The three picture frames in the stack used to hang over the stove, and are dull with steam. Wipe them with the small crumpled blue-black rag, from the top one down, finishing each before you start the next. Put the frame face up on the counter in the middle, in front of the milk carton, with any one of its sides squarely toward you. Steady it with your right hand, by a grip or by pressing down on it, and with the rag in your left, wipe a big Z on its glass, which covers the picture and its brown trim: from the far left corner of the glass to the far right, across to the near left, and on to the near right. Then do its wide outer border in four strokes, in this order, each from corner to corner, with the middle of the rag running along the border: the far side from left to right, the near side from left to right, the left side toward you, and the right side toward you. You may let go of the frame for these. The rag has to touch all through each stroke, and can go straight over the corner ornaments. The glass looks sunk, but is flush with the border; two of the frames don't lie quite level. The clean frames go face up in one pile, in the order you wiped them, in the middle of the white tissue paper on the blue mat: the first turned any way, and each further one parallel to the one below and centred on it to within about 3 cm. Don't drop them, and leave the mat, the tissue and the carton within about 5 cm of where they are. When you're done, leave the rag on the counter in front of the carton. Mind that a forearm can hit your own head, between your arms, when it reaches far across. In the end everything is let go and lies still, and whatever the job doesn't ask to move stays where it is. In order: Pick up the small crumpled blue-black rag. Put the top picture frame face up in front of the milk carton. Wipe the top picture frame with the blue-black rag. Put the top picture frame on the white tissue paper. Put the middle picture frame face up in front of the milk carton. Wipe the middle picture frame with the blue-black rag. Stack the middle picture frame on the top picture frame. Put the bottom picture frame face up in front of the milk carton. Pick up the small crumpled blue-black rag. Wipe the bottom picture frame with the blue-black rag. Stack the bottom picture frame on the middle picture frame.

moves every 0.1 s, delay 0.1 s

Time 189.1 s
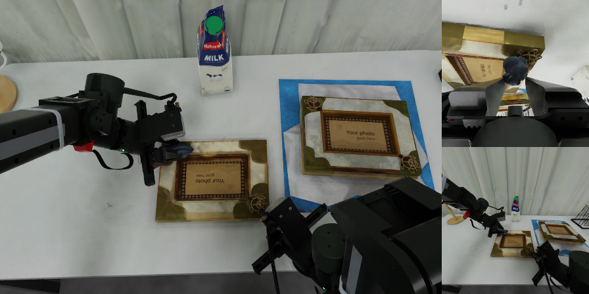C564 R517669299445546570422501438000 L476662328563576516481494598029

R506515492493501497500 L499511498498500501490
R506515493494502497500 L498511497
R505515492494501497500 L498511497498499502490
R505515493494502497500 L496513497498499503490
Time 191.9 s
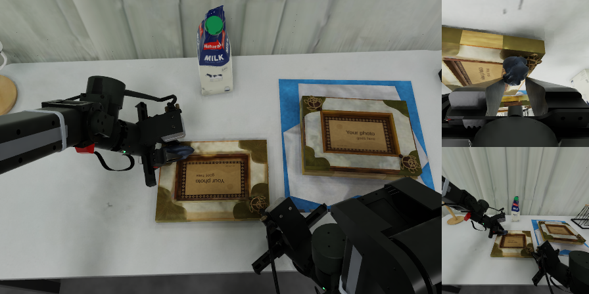C564 R517669299445546570422501438000 L476664328563576516481495598029

R506515492493502497500 L494516495497499505490
R506515493494502497500 L494516495497499505490
R505515492494501497500 L509515493497500504490
R505515492493501497500 L524514492497500503490
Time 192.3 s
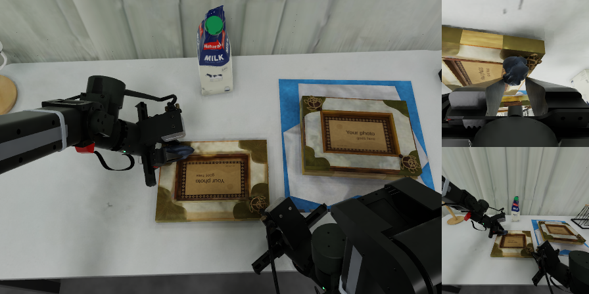C564 R517669299445546570422501438000 L476664328563576516480496598029

R505515492493502496500 L537514491497501502490
R505515492493502496500 L529515488496502502490
R506515492493502497500 L528515486495501502490
R506515492493501497500 L530517485494500503480
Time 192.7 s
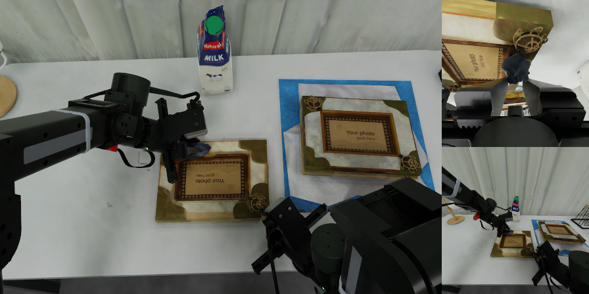C564 R517669299445546570422501438000 L487663330563576519480492598018

R505515492493501497500 L530516485494501502483
R505515492494501497500 L532516484494501503483
R506515492494502497500 L532516486494500503484
R505515493494502497500 L527516486495500503490
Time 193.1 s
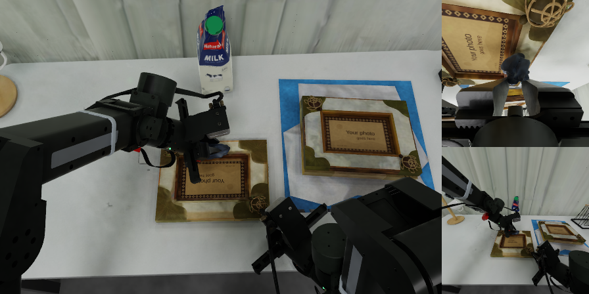C564 R517669299445546570422501438000 L499663330563576518481493598017

R505515493493502496500 L529516486495501503490
R506515492493502496500 L531516488495500503490
R506515492493502496500 L527516488495500503490
R505515492494501497500 L520516487495500503490
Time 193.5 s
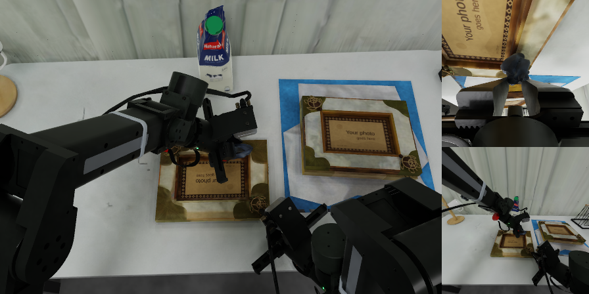C564 R517669299445546570422501438000 L509663330563576517481493598017

R505514492494501497500 L513516488495500503490
R505514493494501497500 L498516488496499504490
R505514492493501497500 L484517487496499506490
R505514492493501497500 L470517480495499506490
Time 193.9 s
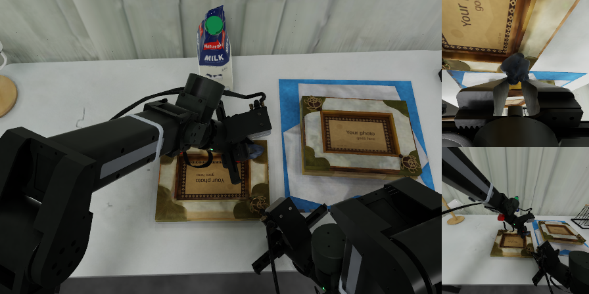C564 R517669299445546570422501438000 L513663329563576518480493598017

R505514492493501497500 L461518473494499506490
R505514492494501497500 L460518474495499505490
R505515492494502497500 L460519475496499506490
R505515492494502497500 L459518473497499506490
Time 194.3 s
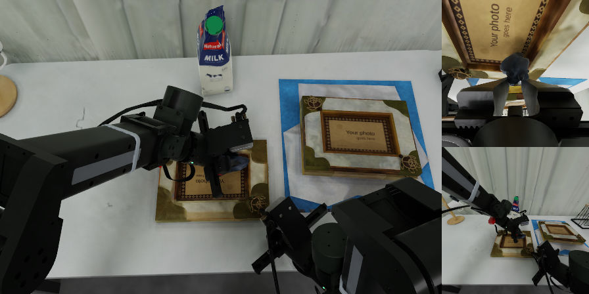C564 R517669299445546570422501438000 L504663321563575517481495598016

R506515492493502496500 L459518474496498506490
R506515492493502496500 L459519474496498506490
R506515492493502496500 L457519473496498507490
R506515492494502497500 L458519473495498507490
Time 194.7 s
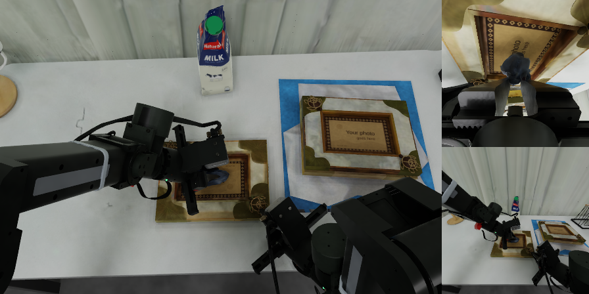C564 R517669299445546570422501438000 L494664315564575517480494598014

R506515492494501497500 L457519473495498508490
R506515493494501497500 L456520471495499508490
R505515492493501497500 L457519471495499508490
R505515492493502496500 L464519475494498508490
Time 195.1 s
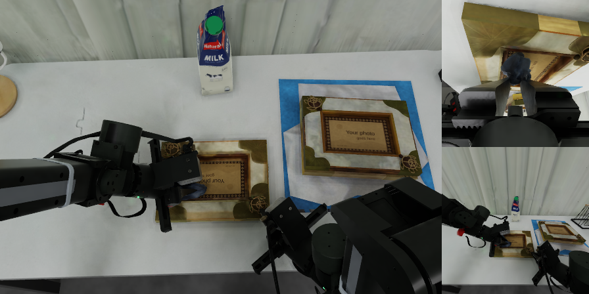C564 R517669299445546570422501437000 L483664308564574518481493598014

R506515492493502496500 L470519478494498509490
R506515492493502496500 L488519484494499506490
R506515492493502497500 L504518489495500504490
R506515492493502497500 L519517490495500504490
